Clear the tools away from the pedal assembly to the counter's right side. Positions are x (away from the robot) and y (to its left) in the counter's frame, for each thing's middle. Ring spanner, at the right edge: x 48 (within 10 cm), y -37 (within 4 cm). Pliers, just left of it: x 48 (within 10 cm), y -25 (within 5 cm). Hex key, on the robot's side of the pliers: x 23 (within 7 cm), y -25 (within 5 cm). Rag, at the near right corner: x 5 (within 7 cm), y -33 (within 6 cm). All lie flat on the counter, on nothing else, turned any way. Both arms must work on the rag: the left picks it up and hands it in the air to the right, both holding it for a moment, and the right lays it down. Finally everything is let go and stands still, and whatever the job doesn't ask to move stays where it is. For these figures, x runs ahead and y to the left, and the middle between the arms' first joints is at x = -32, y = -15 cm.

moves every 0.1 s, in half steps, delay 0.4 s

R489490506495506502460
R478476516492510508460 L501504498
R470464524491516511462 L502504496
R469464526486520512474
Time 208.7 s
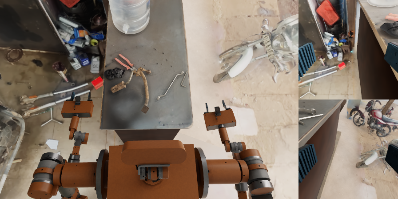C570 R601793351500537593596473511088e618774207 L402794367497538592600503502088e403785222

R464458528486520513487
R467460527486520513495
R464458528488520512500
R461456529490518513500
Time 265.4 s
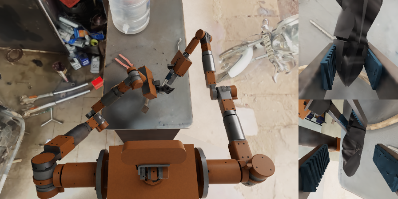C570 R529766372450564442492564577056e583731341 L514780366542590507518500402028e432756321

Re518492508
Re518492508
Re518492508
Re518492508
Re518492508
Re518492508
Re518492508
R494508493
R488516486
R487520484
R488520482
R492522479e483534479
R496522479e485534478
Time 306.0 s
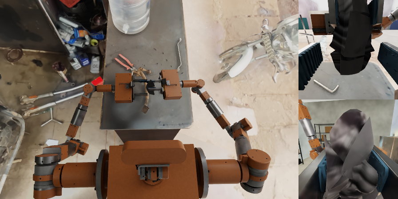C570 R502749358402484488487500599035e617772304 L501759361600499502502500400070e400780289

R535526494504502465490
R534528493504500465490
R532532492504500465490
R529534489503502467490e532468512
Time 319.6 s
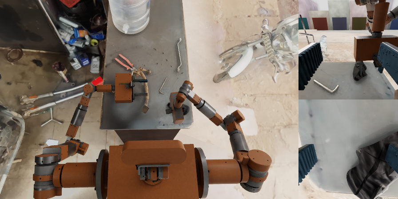C570 R541806336500600500487500599088e606768313 L501759361600499502502500400070e400780289

R520426515
R525430517
R530438517
R517466512e495492507
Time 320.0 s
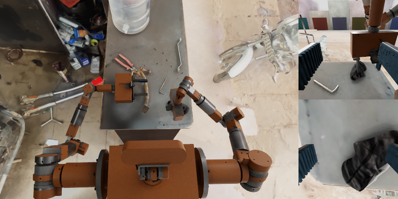C570 R541800339501600499486501599088e604764317 L501759361600499502502500400070e400780289

R502492505e491504496
hold
hold
hold
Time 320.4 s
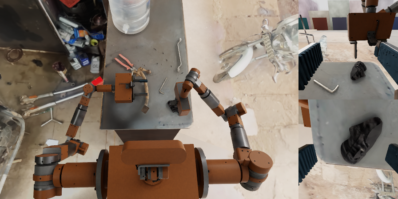C570 R546786343500600500487500599088e605759322 L501759361600499502502500400070e400780289

R496510515510510498500
R491518531519520497500
R489518530520522498500
R491518527520524498500
R492516525520526498500
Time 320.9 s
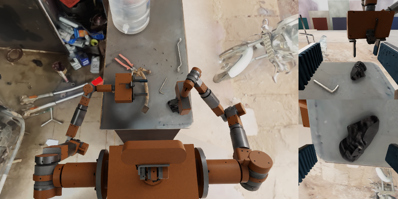C570 R546786344501600502489498599088e604760322 L501759361600499502502500400070e400780289

R492516525523526497500e481518483
R491516527523524497500e479520482
R490518524520524498500
R492522523520524498500
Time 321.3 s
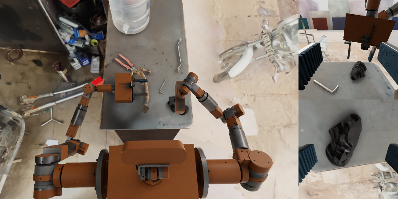C570 R544790351504598517507483598088e603761320 L501759361600499502502500400070e400780289

R493526521520524498500
R496536515512514498500
R497542507
R501528503501500498500
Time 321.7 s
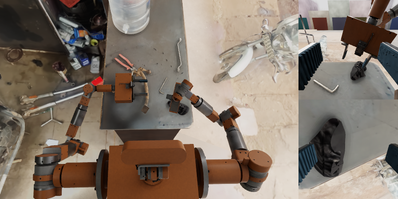C570 R543794357511594533525465590088e599765317 L501759361600499502502500400070e400780289

R502510501
R501502503
R503500508
R505498513
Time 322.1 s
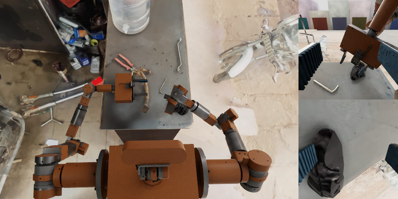C570 R541801360515591539532458585088e598768314 L501759361600499502502500400070e400780289

R506494516
R506492516
R506494516
R506496516
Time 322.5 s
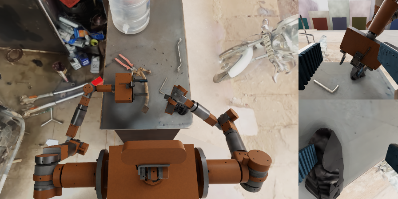C570 R542802361515591539532458585088e599768314 L501759361600499502502500400070e400780289

R505498513
R504498506
R502498505
R502500510
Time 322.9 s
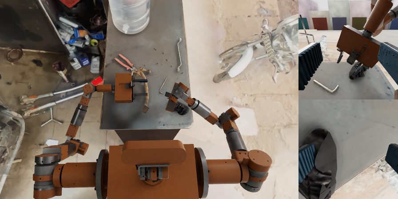C570 R543801364515591539532458585088e599767315 L501759361600499502502500400070e400780289

R504502511
R505502509
R502500505
hold
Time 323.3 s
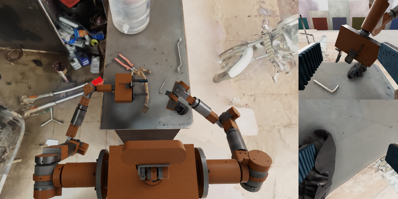C570 R544800366515591539532458585088e600766316 L501759361600499502502500400070e400780289

hold
hold
hold
R497488492
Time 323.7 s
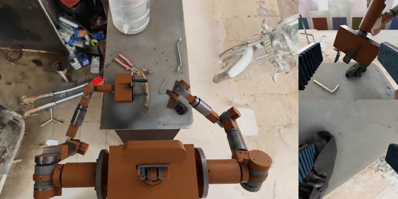C570 R544801367515591539532458585088e601766316 L501759361600499502502500400070e400780289

R495476482
R490472474
R486474468
R490486483
R496498498
